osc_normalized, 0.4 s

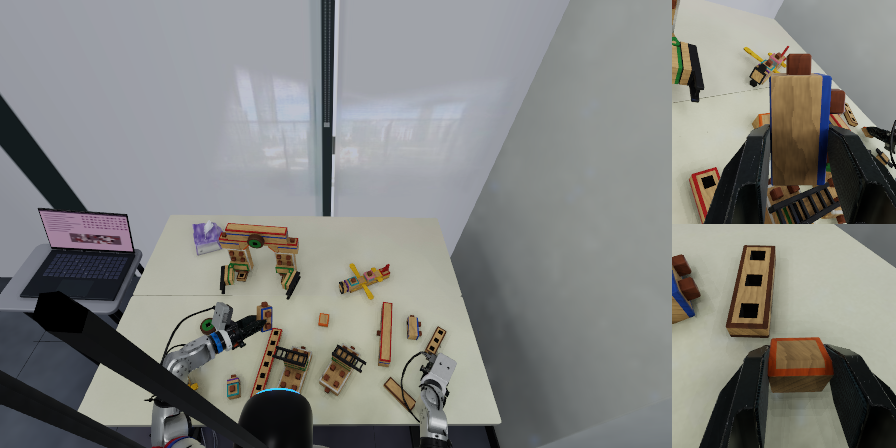R 268 -400 39, 71 -48 -52, -56 -83 -1, 31. L 343 102 194, 59 -78 -21, -61 -60 52, 32. Camera -62 -68 1000, 68 -4 -73, -3 -100 2

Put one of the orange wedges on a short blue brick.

[0.133, 0.246, 0.105, 0.177, -0.116, 0.194, 1.00, 0.023, -0.067, 0.012, 0.244, -0.170, -0.059, 1.00]
